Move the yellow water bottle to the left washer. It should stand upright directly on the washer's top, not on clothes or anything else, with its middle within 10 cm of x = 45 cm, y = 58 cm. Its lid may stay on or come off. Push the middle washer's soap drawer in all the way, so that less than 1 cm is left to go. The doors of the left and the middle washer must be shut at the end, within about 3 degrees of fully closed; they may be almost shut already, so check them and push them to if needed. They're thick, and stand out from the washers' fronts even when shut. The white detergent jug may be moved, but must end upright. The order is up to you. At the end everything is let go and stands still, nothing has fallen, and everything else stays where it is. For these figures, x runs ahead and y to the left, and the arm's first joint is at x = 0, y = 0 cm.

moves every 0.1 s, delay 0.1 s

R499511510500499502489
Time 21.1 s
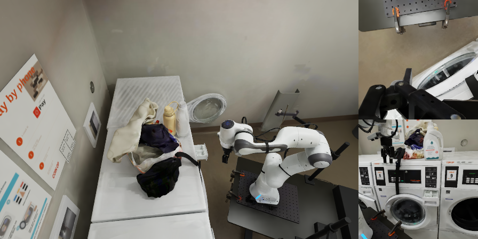C545 R585784433519598500454509412087e689717407

R497522521501497504489
R496531531501496506491
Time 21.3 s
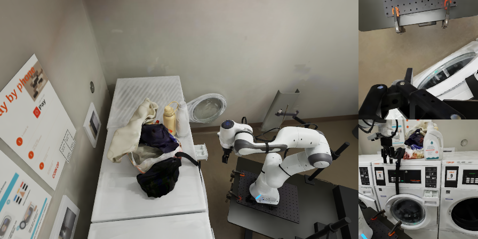C545 R584785434518598500454508411081e689717407

R498526528501497505500
R499526530502496505489
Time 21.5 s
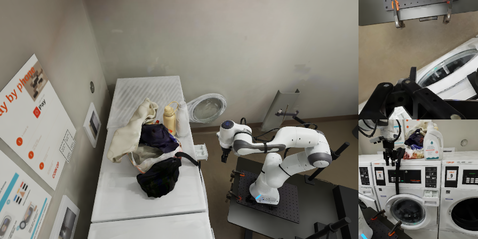C545 R583791438515599500455506411076e689717407

R498527532503496506489
R497531536503495507491
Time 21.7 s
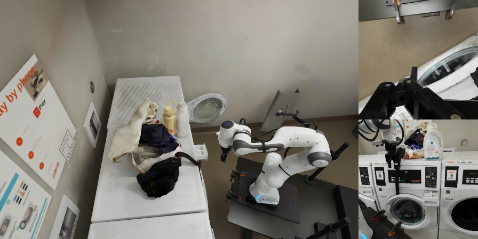C545 R583795442512599500457506410065e689717408

R500524529502496506500
R500525530502496506489
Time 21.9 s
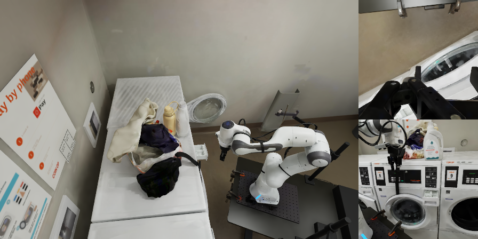C545 R582799446509600501458505409065e689717408

R498527532503495507489
R497531537503495507491
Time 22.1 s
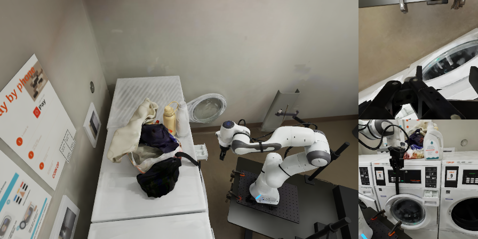C545 R582802449507600501459504409058e689717408

R499525529503496505500
R499526530502496505489
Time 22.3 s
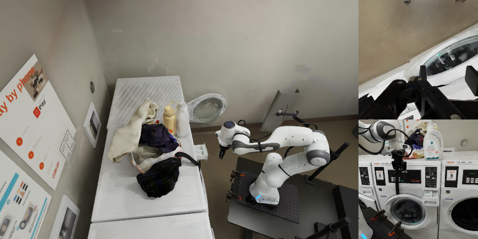C545 R581807454503600502460503408054e689716409

R497528532503495506489
R496532537503495507492
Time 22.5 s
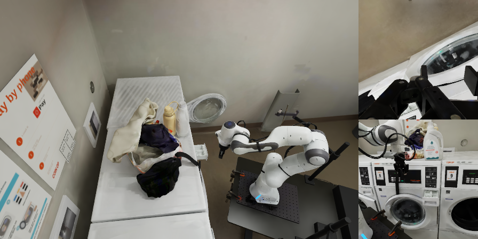C545 R580811458500600503462502408043e688716409

R498525530502496505500
R499526531502496504490
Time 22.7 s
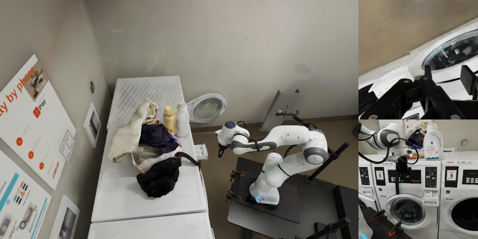C545 R580816462497600503463502407043e686715410

R497527533503495505489
R496532537503494506491
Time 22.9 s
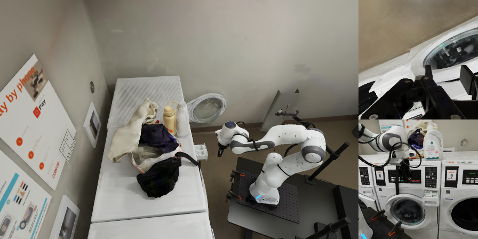C545 R579818465495600503464501407037e685715411

R498526530503496505500
R499527531503496504488
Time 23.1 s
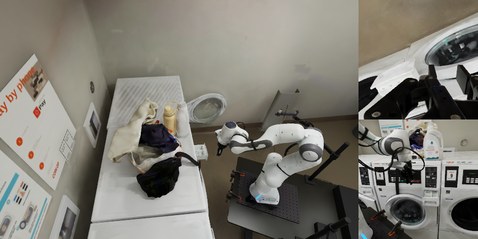C545 R578823469491600504466501406032e682714413

R497528533503495505488
R496532537503495506489
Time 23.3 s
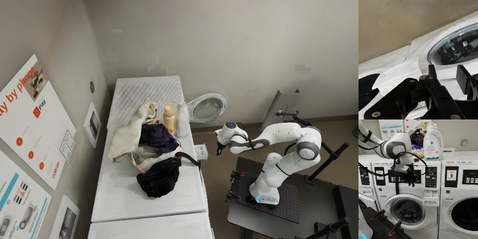C545 R578826473489599504467500405028e680713415

R498526530502496504500
R498528530502496504489
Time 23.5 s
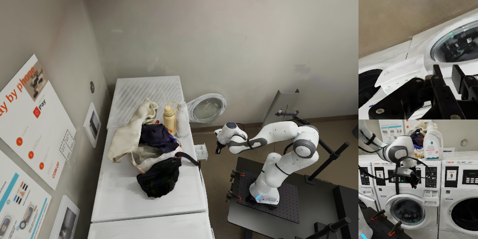C545 R578831478486599505469500405021e676713418

R495529531502495506489
R493532534502495507491
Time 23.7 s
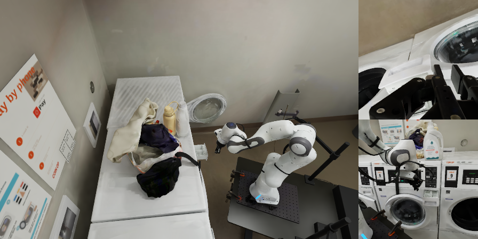C545 R578835482484599506471501404014e672712420

R494526526501496506500
R493528526501496505490
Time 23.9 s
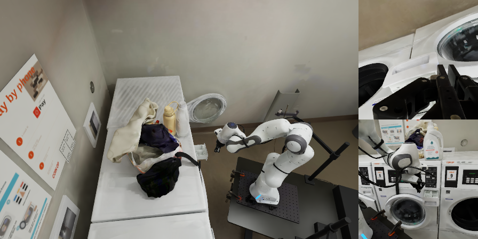C545 R577840488480598506473500404010e667712424

R491530527501496506490
R489533532502495507492
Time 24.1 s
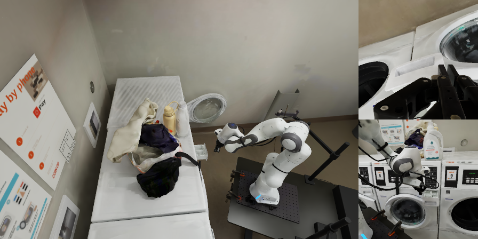C545 R577844490476597505475499403000e663712427

R491526529503496504500
R491529531504496503500
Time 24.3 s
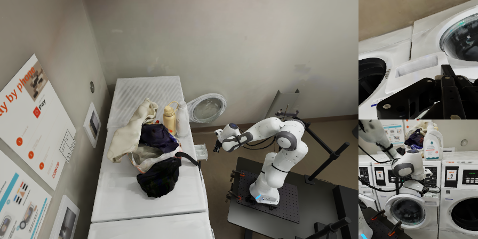C545 R576848492473596504476497403000e659712429

R490530531504496504500
R490524526503496504500
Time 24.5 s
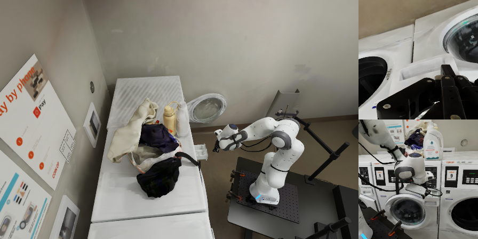C545 R576852495471596504477497403000e652713431

R491530530504496504500e441516511
R491523526504496502500
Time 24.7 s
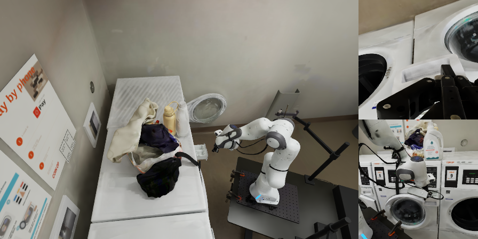C545 R575856498468595504479497402000e644714432

R479524522504496502500
R467524520502496503500
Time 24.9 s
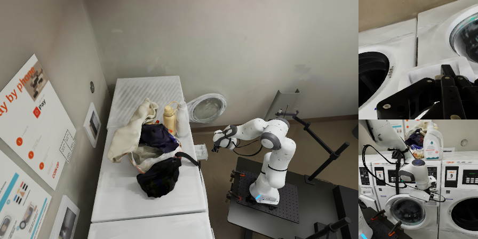C545 R575859500467594506480499402000e639716433

R468519516501497503500
R462513513501498502500
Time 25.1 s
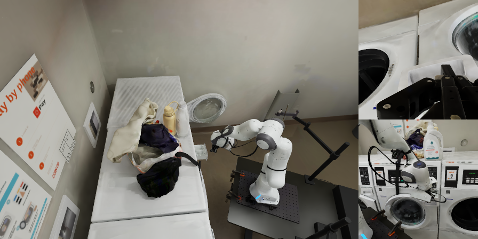C545 R571862502466594506481499402000e633718434

R457507509
R463503506
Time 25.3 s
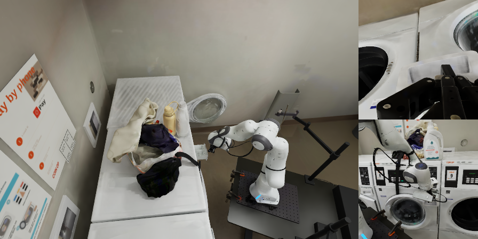C545 R567864503466594506482500402000e628720434

R459501503
R455500502
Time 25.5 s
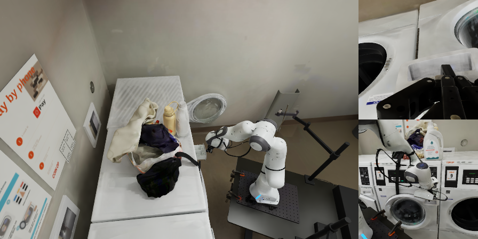C545 R562865503466594506483500401000e625722434

R460499501
R460499501
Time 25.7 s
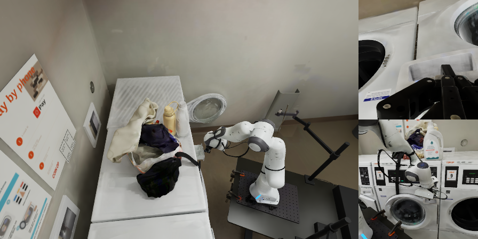C545 R558865503465594506483500401000e623723434

R463499501
R465499501
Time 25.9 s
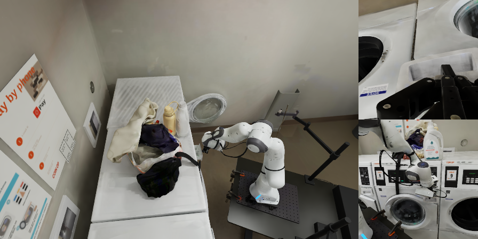C545 R552865502465593506482500402000e620724434

R468499502
R475499502
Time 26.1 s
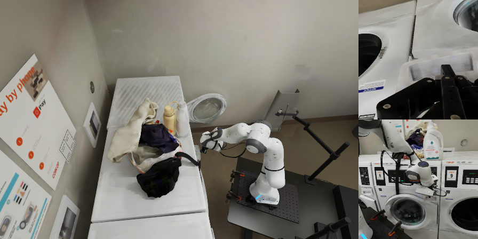C545 R550865502465593506482500402000e619725433

R478499502
R480499502
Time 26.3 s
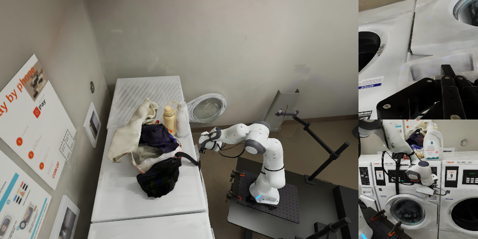C545 R547865502465593507482500402000e618725433

R481499502
R481499501
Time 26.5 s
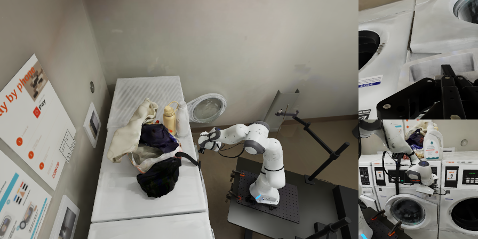C545 R545865502465593507482500402000e617726433

R480499501
R480498501
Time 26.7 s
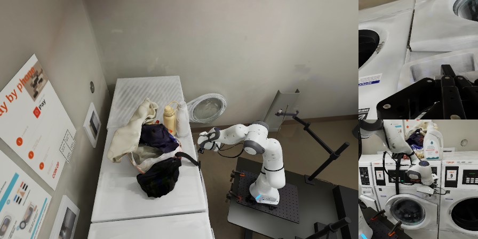C545 R544865502465593507482500402000e616726433

R482498501
R485498501
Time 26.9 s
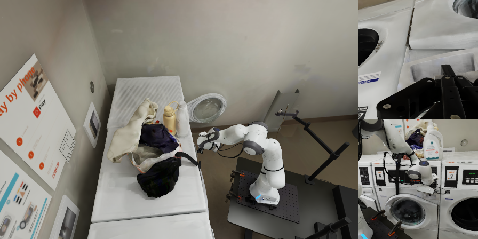C545 R543865502465593507482500402000e615727433

R488499501
R490499502
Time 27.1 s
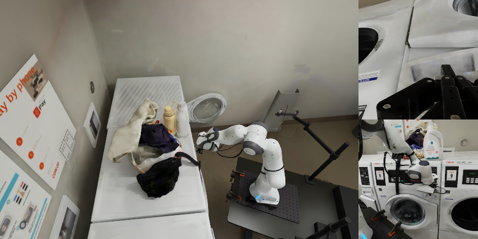C545 R542865502465593507482500402000e615727432

R491498501
R491498501
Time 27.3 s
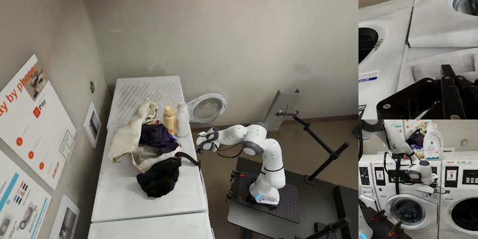C545 R542865502465594507482500402000e615727432

R491498501
R491498501
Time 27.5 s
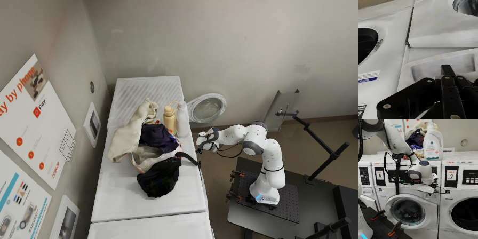C545 R542865502465594507482500402000e615727432

R491498501
R491497501
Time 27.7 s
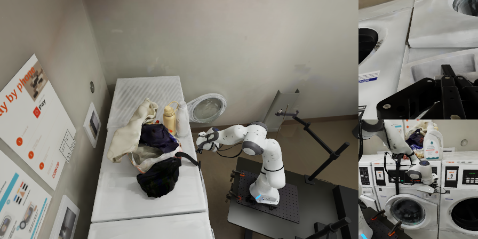C545 R542865502466594506482500402000e614727433

R491497501
R491497501
R491497501
R491497501
R507480500502503503500
R522463499504507506500
R526441494506511508500
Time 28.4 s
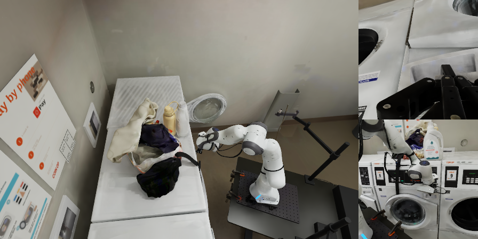C545 R542864503465593508480501402000e616726432

R530425485506513510500
R528422475505513509500
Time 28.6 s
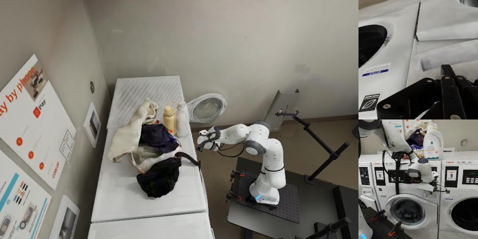C545 R542857505463592513475504403000e620724431

R525440471502509507500
R523455472501507506500
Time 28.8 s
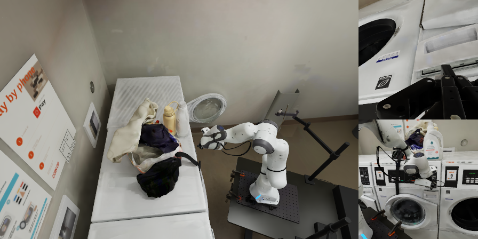C545 R543843503460589520468507405000e631718428

R521466474500506506500
R520477479500505505500
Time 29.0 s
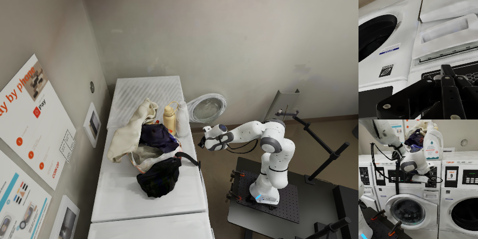C545 R544838501459589522466507406000e637715428

R516474479500505505500
R515471480501506505500
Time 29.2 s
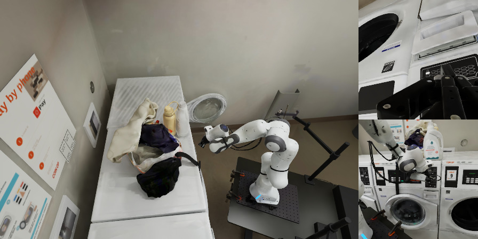C545 R545834499458588524463507407000e644714429

R514454479503508507500
R513438476504511509500
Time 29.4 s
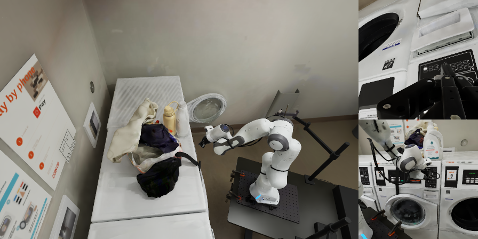C545 R544830498458587526460508409000e650713429

R513426472505512510500
R515421471505512509500
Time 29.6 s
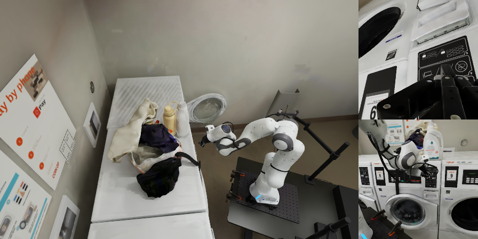C545 R543820495455584531453507412000e657712425

R517422471506513508500
R518424473506513507500
